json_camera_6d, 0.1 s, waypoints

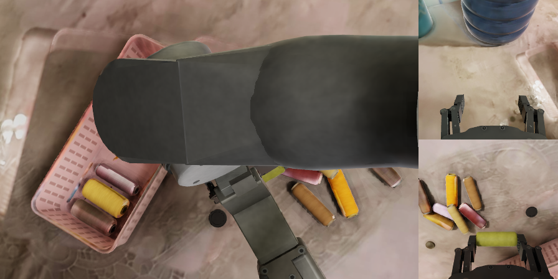R 48 35 624, 22 21 95, -86 50 8, 55. L -486 -65 590, 56 -53 64, 82 49 -30, 72. Camera 692, -20 -22 -95
{"right": {"position": [0.048, 0.035, 0.624], "rotation": [0.460, 0.839, -0.290, -0.861, 0.502, 0.085], "gripper": 0.055}, "left": {"position": [-0.486, -0.065, 0.590], "rotation": [0.153, -0.687, -0.710, 0.817, 0.492, -0.301], "gripper": 0.072}}

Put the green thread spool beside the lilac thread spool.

{"right": {"position": [-0.025, 0.024, 0.621], "rotation": [0.074, 0.968, -0.240, -0.973, 0.123, 0.196], "gripper": 0.049}, "left": {"position": [-0.486, -0.065, 0.590], "rotation": [0.153, -0.687, -0.710, 0.817, 0.492, -0.301], "gripper": 0.072}}
